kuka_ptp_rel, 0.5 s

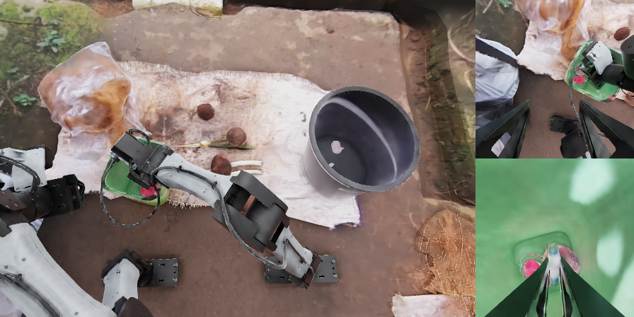R joints 57 123 95 -31 -1 -3, 285 226 72, 26 43 -87, 87 -50 1, 17. L joints 44 60 77 -83 14 29, 173 331 266, 44 9 -89, 21 -98 1, 73. Camera 22 -28 850, 35 -3 -94, -2 -100 2

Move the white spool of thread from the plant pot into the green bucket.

R: PTP_REL {A1 -0.02, A2 -0.19, A3 0.02, A4 0.02, A5 0.01, A6 -0.19}
R: GRIP(31.0)
L: GRIP(72.6)
